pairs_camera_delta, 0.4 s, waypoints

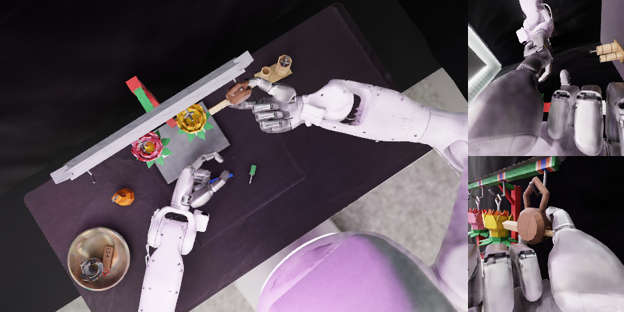R 16 -133 725, -78 -14 -61, 58 -54 -61, 53, tips -58 -63 198, -55 -129 199, -27 -77 97, -7 -80 91, 11 -88 81. L -29 28 850, 92 -40 3, -36 -79 49, 29, tips -49 76 193, -47 113 193, -27 77 97, -6 80 92, 12 87 83. Camera 1045, 0 -8 -100

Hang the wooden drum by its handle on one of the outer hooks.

R: position x=-2 y=-3 z=+3 rotation rx=+0.0 ry=+0.0 rz=-0.1 grip=-20 thumb thumb_x=+0 thumb_y=+0 thumb_z=+0 index index_x=+0 index_y=+0 index_z=+0 middle middle_x=+0 middle_y=+0 middle_z=+0 ring ring_x=+0 ring_y=+0 ring_z=+0 | L: position x=+0 y=+0 z=+0 rotation rx=+0.1 ry=-0.1 rz=+0.0 grip=+3 index index_x=+0 index_y=+0 index_z=+0 ring ring_x=+0 ring_y=+0 ring_z=+0
